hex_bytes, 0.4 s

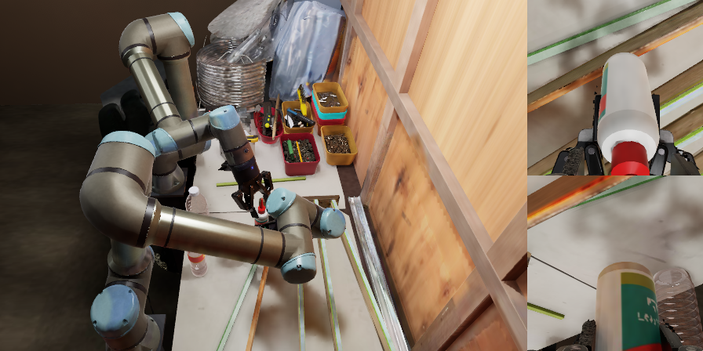R 4 921 711, -55 67 50, -68 0 -74, 42. L 1 853 713, 35 88 -32, 68 0 73, 57. Camera 1115, 0 71 71, 100 -1 0

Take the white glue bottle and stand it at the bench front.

80381A807800800800FB279785551780080580549B
